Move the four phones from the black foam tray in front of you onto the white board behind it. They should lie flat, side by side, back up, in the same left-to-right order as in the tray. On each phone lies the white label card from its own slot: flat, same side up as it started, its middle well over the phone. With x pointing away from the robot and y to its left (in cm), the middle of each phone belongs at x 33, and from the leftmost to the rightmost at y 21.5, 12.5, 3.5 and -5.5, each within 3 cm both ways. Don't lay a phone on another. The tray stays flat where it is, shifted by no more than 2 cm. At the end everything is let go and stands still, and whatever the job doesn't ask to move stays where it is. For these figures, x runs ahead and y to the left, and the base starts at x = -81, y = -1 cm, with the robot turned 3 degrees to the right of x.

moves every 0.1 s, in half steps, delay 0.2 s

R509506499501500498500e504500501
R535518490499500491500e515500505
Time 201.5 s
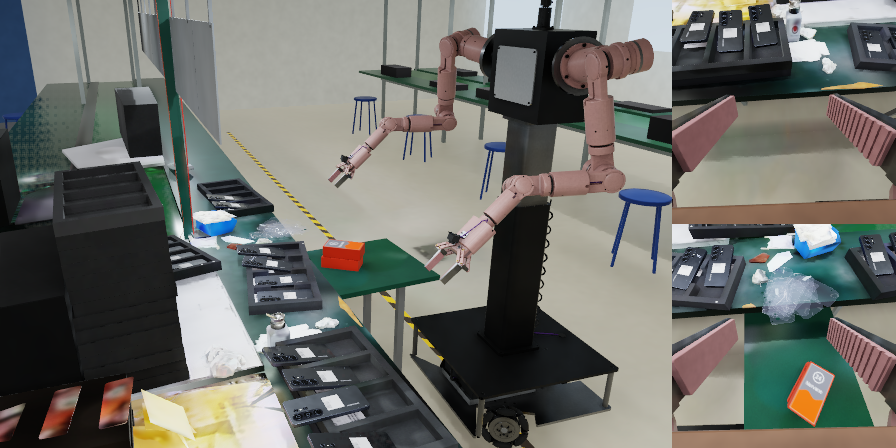C520 R495662816431568478472502596081e615605856 L562662601430567477471502596081e685604635 E500543

R566532485497502484500e527500508
R595544484496506478500e538498514
R624554486496508472500e547496517
R645556493499510468500e555494519
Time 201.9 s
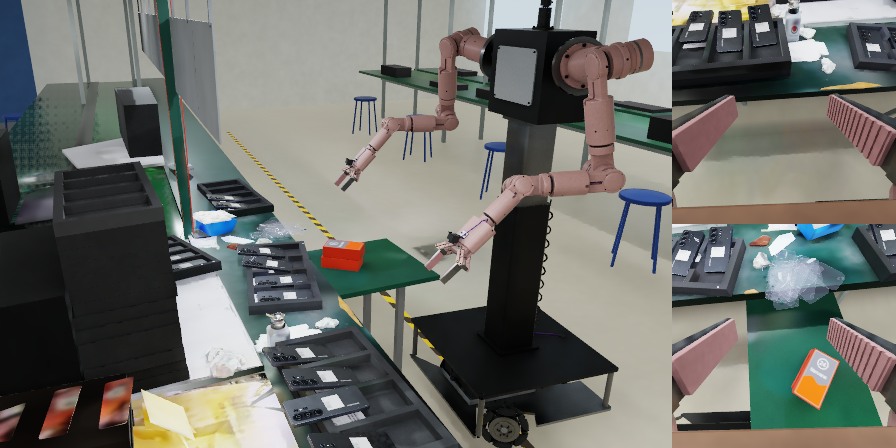C520 R507669814438576479475506597081e619605857 L562662601430567477471502596081e685604635 E500543

R659552502501514465500e557492520
R663542509503518465500e559488519
R667532517504524468500e561486519
R661518521505526470500e561482519
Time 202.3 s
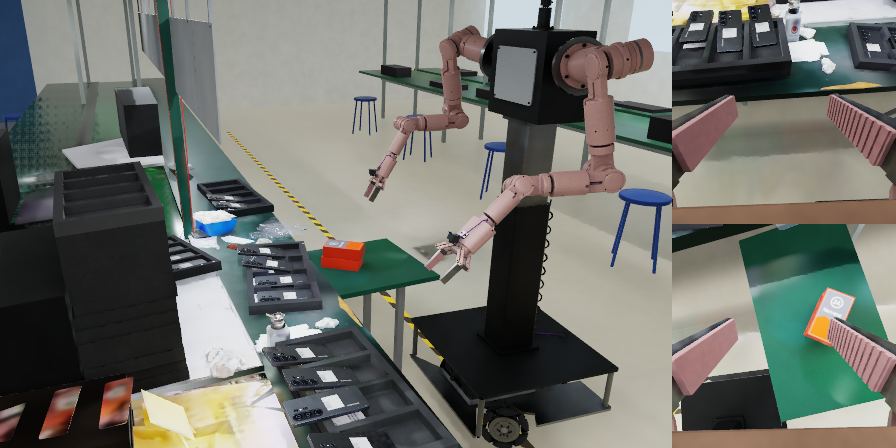C520 R540681815458590486488510599081e630603861 L562662601430567477471502596081e685604635 E500543

R650508528506526473500e555482517
R633498529507526479500e552480516
R614492530508526482500e546480514
R595488524507522485500e535484509
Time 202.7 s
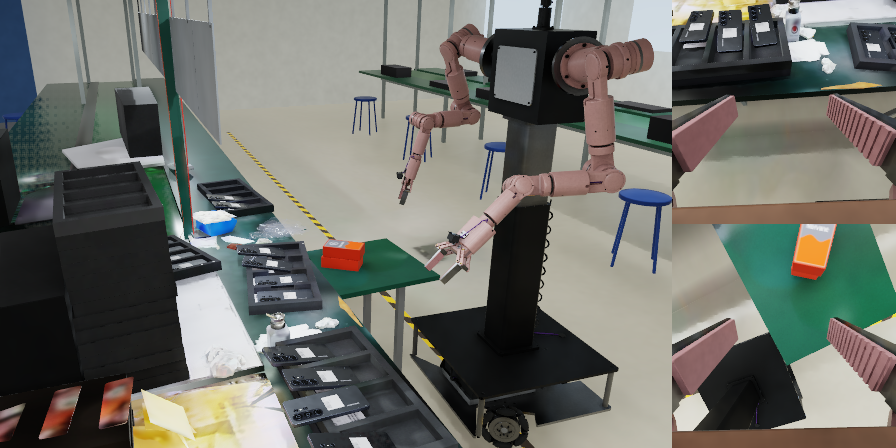C520 R572683822475597498511504599081e641600865 L562662601430567477471502596081e685604635 E500543

R569488515505516491500e529486509
R540492506502510494500e517492505
R517496499e510496503
R505498497
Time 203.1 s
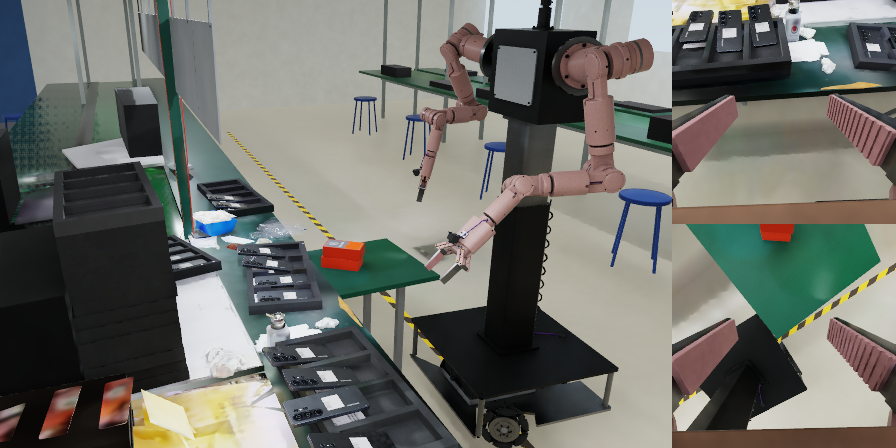C520 R587681827483598506524498597081e647597867 L562662601430567477471502596081e685604635 E500543

R504498495
R504500495
R503500497
R504498495
hold
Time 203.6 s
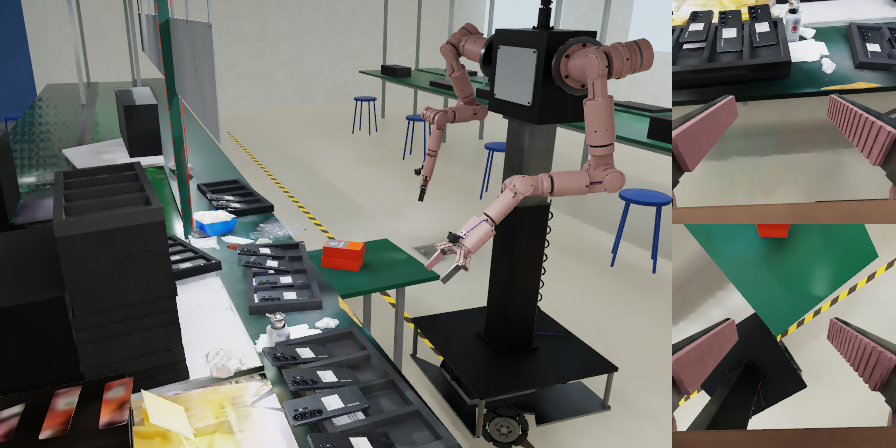C520 R588681827483598506524498597081e648597867 L562662601430567477471502596081e685604635 E500543

hold
B505502502
B510504503
B514505505
B517506506
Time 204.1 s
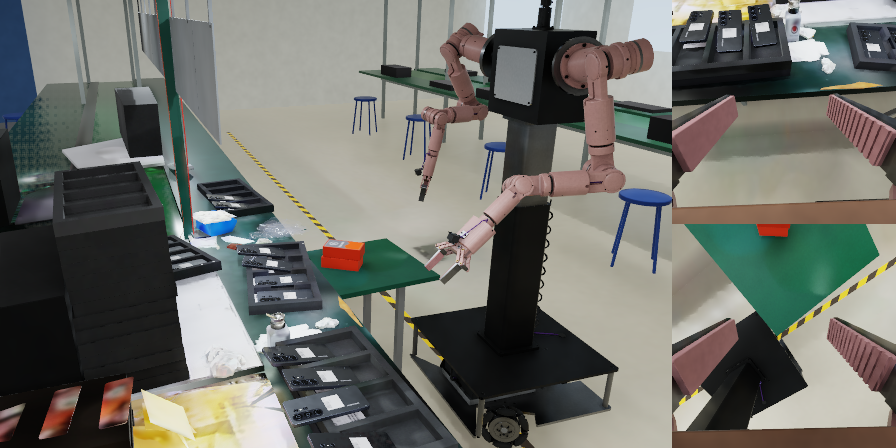C520 R587681826483598506524498597081e647597866 L562662601430567477471502596081e684604635 E500543

B518507506
B518507506
B519507506
B519507506
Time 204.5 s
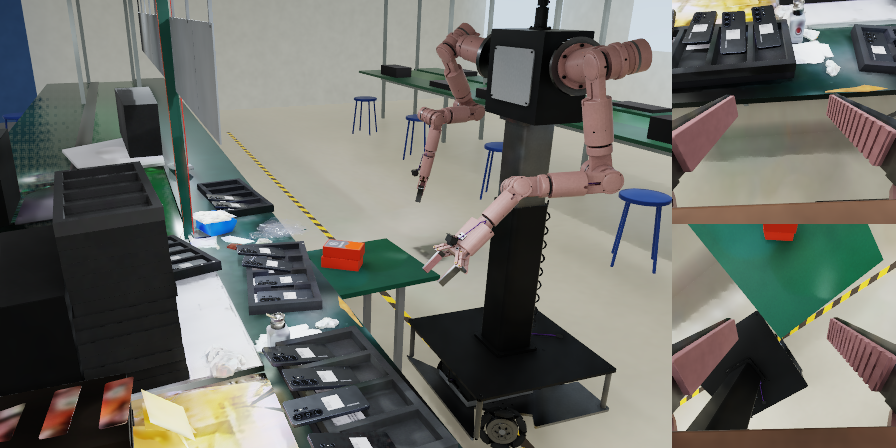C520 R583681823483598506523498597081e642597864 L560662597430567476470502595081e682604633 E500543

B519507506
B519507506
B519507506
B519507506
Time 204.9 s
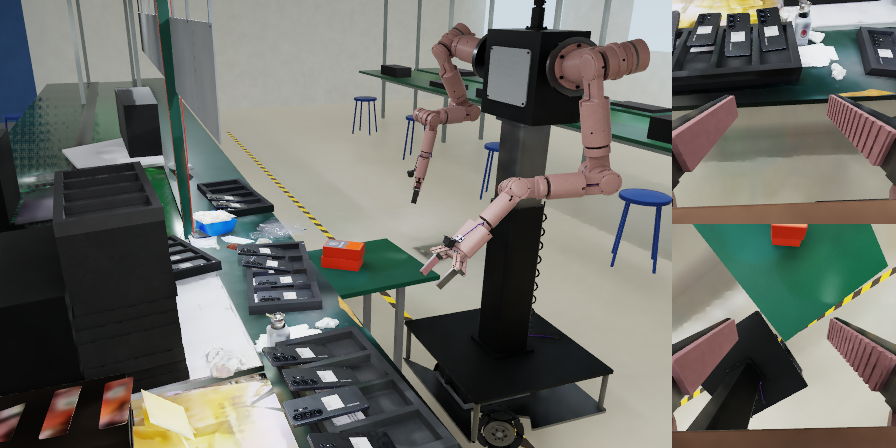C520 R578681819483598505522498598081e637597860 L558662593430567475468502595081e679604630 E500543

B518507506
B518507506
B518507506
B518507506
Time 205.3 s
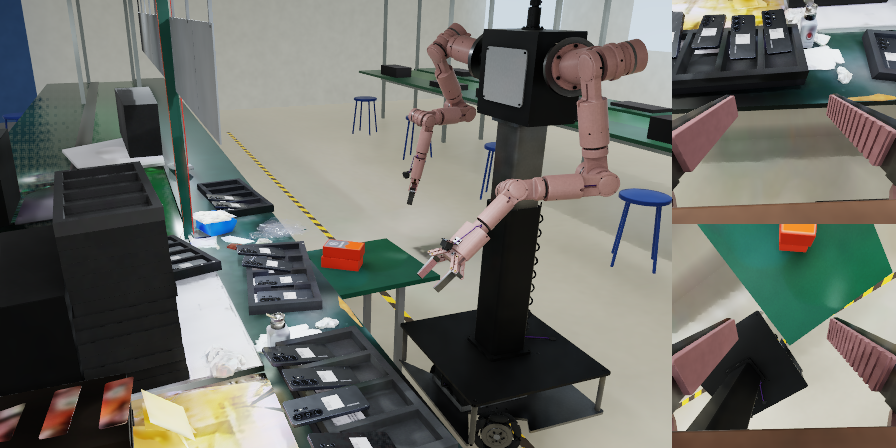C520 R573681815483598505521498598081e632597857 L556662588431567474467502594081e677604627 E500543

B519507506
B519507506
B519507506
B519507506
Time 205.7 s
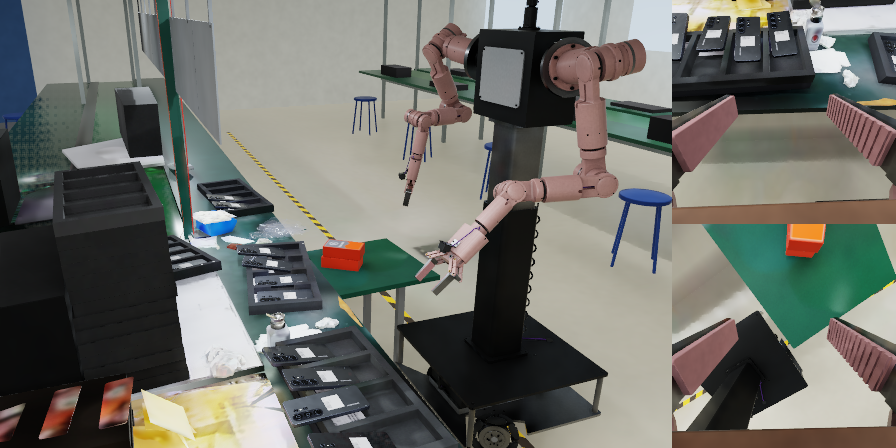C520 R569681811483598505520498598081e627597853 L554662584431567473466502594081e674604624 E500543

B519507506
B519507506
B518507506
B518507507
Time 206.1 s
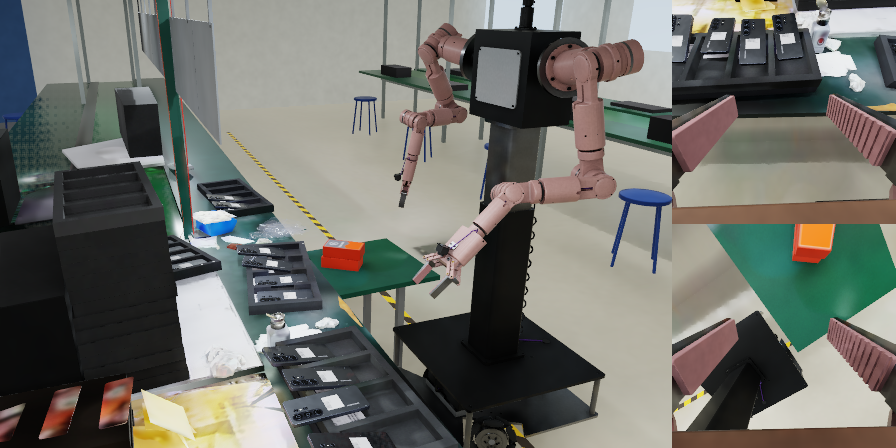C520 R564681806483598505518498598081e621597850 L552662580431567473465502594081e672604621 E500543

B518507507
B518507506
B519507506
B519507506
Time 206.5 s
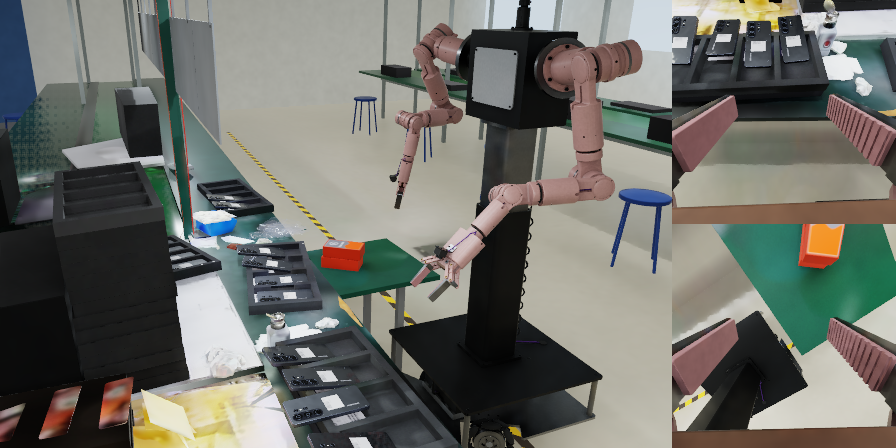C520 R559681802483598505517498598081e616597846 L550662575432567472464502593081e670604618 E500543

B519507506
B519507506
B519507506
B519507506
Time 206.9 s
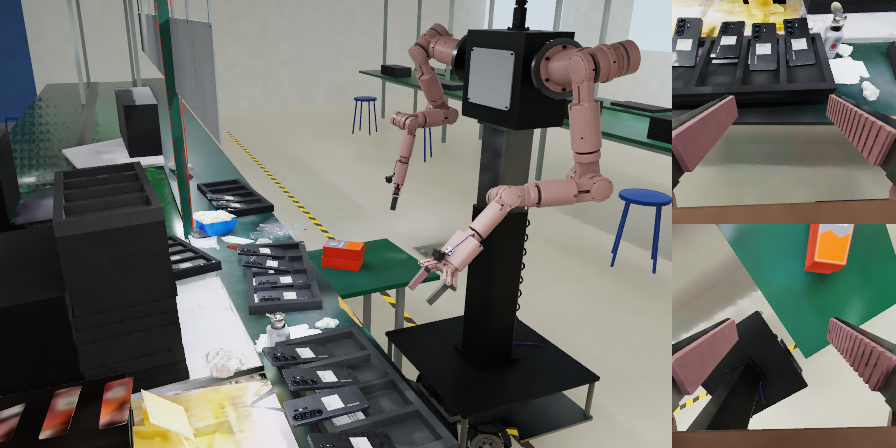C520 R555681798483598504516498599081e611597843 L548662571432567471463502593081e667604615 E500543

B519507506
B518507506
B518507506
B518507506
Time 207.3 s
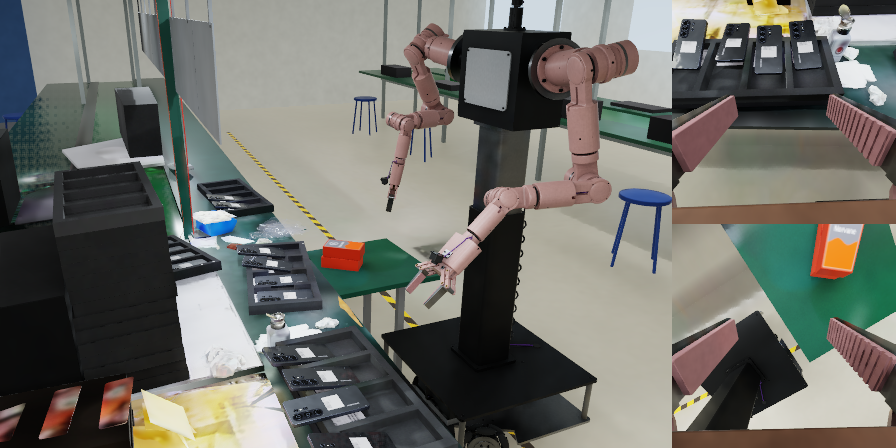C520 R550681793483598504515498599081e606597839 L546662566432567470462502592081e665604612 E500543

B519507506
B519507506
B519507506
B519507506
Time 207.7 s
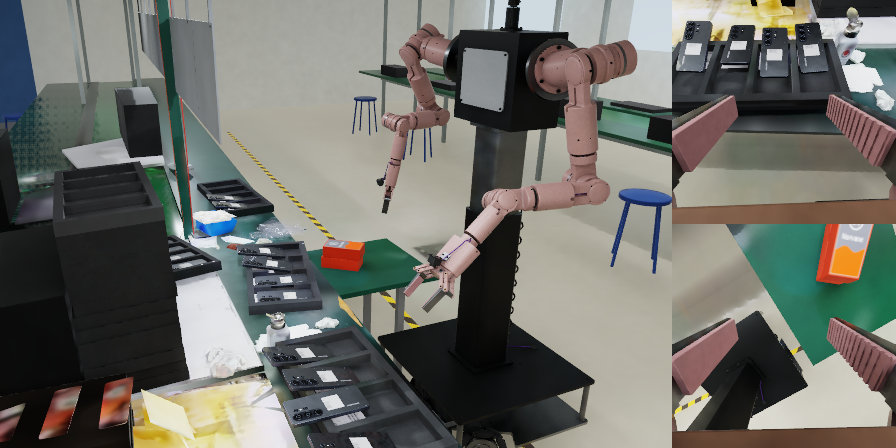C520 R546681789483598504514498599081e601597835 L545662562433567469461502592081e663604609 E500543

B519506506
B518506506
B518506506
B518507506
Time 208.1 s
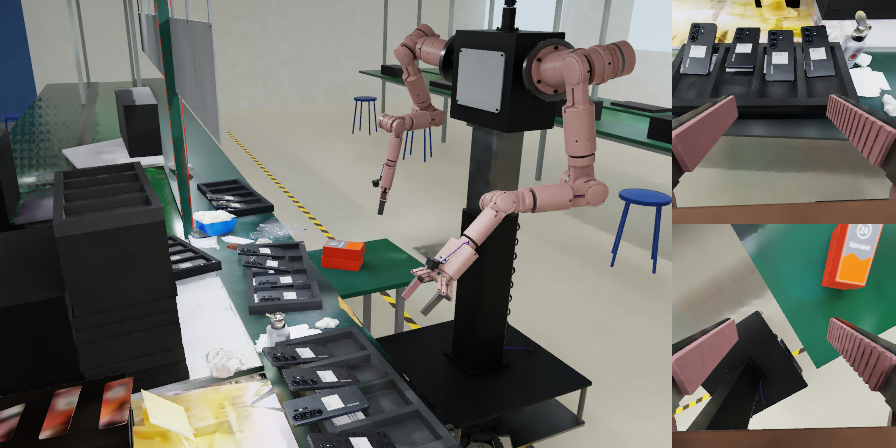C520 R541681784483598504513498599081e596597831 L543662557433567469460502591081e660604606 E500543

B519507506
B519507507
B519507507
B519507506
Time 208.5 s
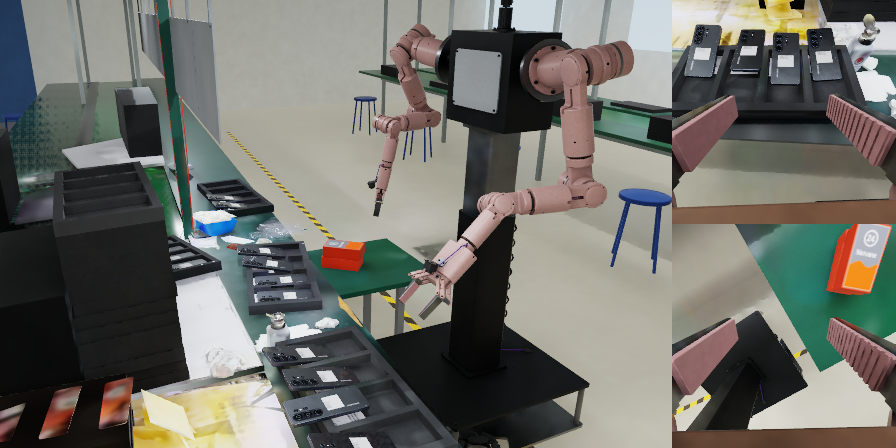C520 R537681780483598504511498599081e591597828 L541662553434567468459502591081e658604603 E500543

B519507506
B519507506
B519507506
B518507506
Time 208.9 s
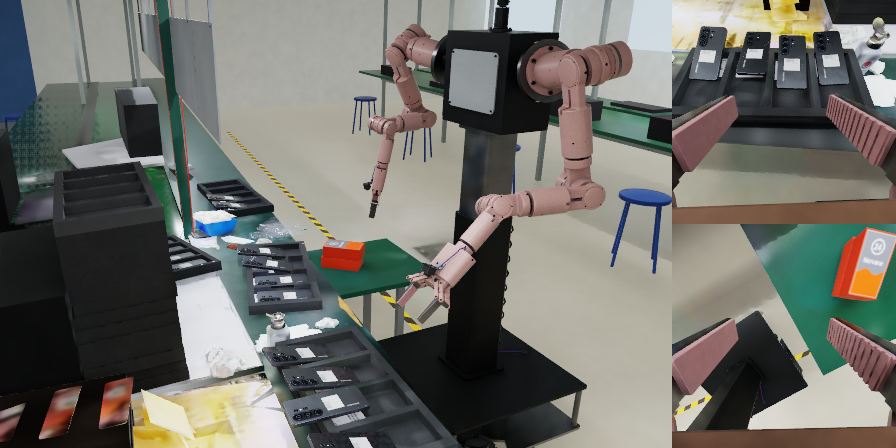C520 R533681775483598503510498599081e586597824 L540662548434567467457502590081e656604600 E500543

B518507506
B518507506
B519507506
B519507506
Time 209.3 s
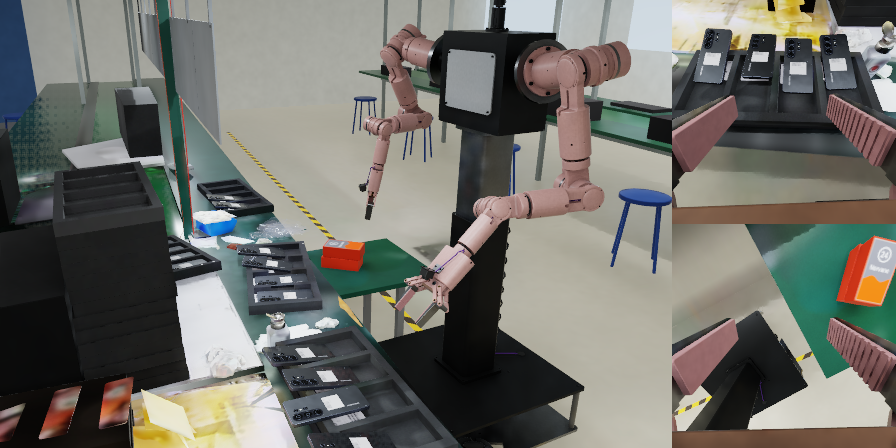C520 R529681771483598503509498600081e582597820 L538662544434567466456502590081e654604597 E500543

B519507506
B519507506
B519507506
B519506506
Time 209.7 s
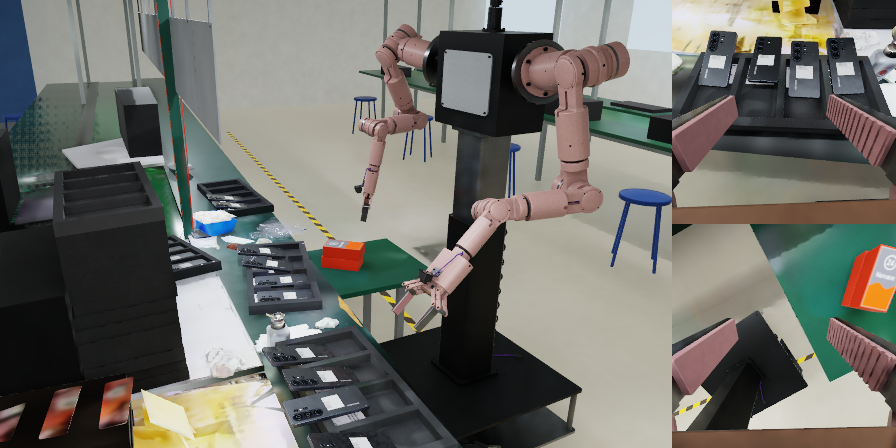C520 R524681766483598503508498600081e577597815 L537662539435567465455502589081e652604593 E500543

B519506506
B518506507
B518507507
B518507506
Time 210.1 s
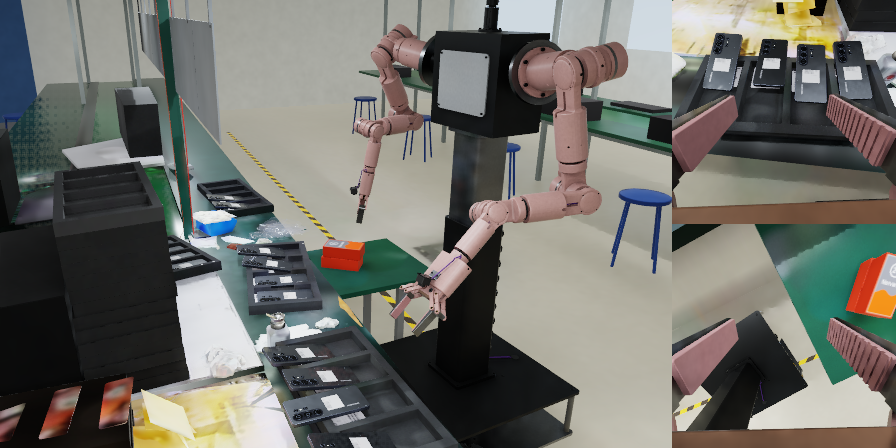C520 R520681761483598503507498600081e572597811 L535662535435567465454502589081e649604590 E500543

B519507506
B519507506
B519507506
B519507506
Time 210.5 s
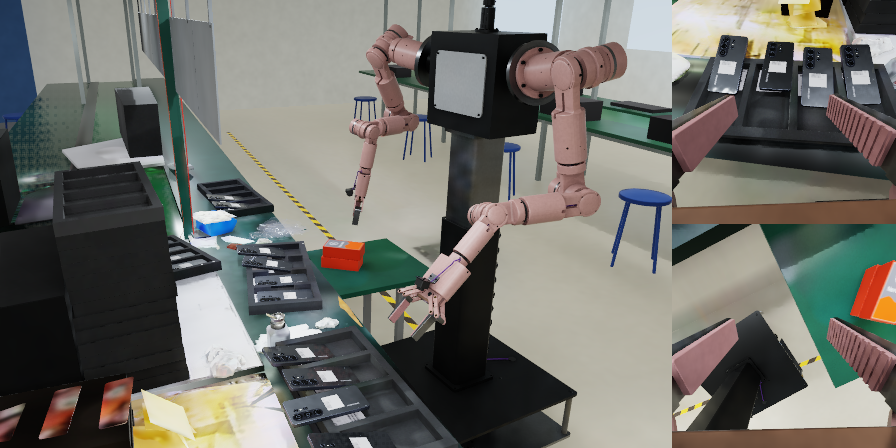C520 R516681757483598503505498600081e567597807 L534662530436567464453502588081e648604587 E500543

B519507506
B519507506
B519507506
B519507506
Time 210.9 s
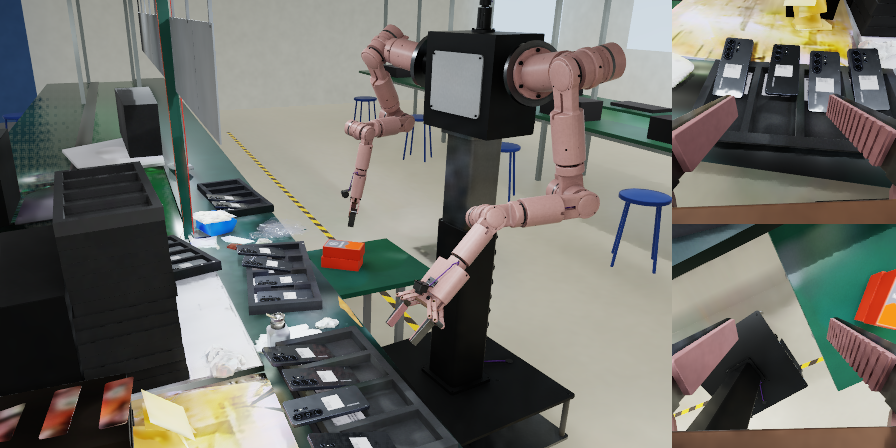C520 R512681752483598502504498600081e563597803 L533662526436567463452502588081e645604584 E500543

B519507506
B518506506
B518506506
B518506506
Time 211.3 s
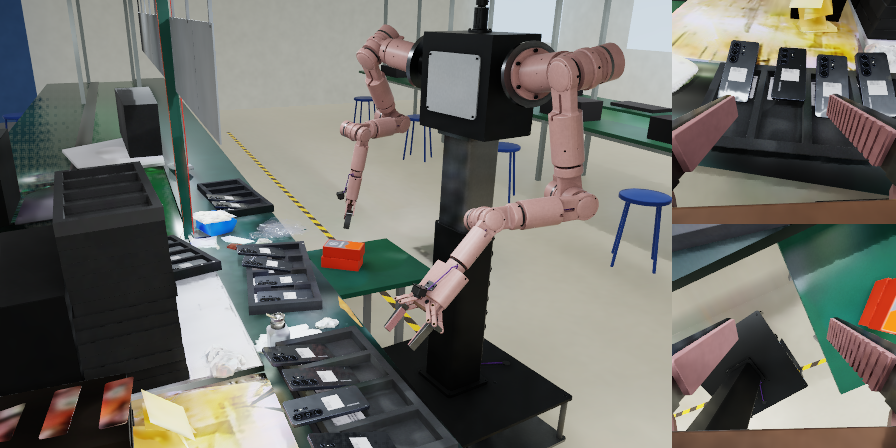C520 R508681747483598502503498600081e558597799 L531662521436567462451502587081e643604580 E500543

B519507506
B519507506
B519507506
B519507506
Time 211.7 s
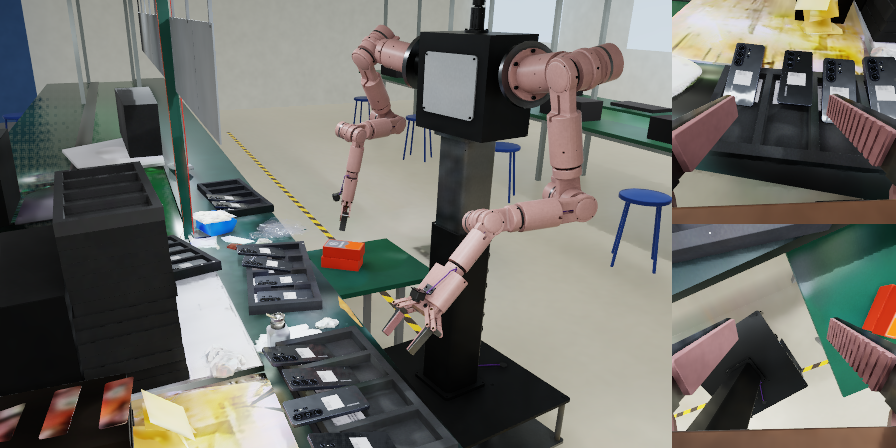C520 R504681742483598502502498600081e554597794 L530662516437567462450502587081e642604577 E500543

B519507506
B519507507
B519507506
B519507506
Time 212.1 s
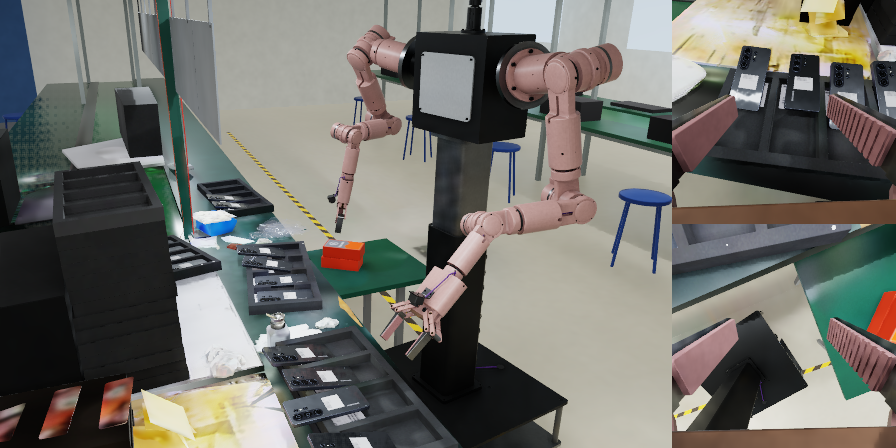C520 R501681737482598502501498600081e549597790 L529662512437567461449502586081e640604574 E500543

B518506506
B518506506
B518506506
B519507506
